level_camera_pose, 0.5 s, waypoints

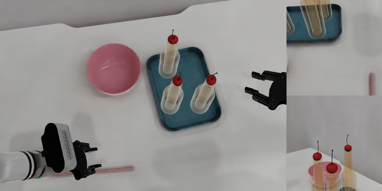R 259 839 306, -85 31 44, 46 0 89, 35. L -124 945 148, 55 81 20, 26 7 -96, 34. Camera 1033, 0 95 31, 100 0 0
R565710327415531544546500589035 L469736287555581520526507404034

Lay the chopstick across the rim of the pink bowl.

R565710327415531544546500589034 L467744281544590505509501400033
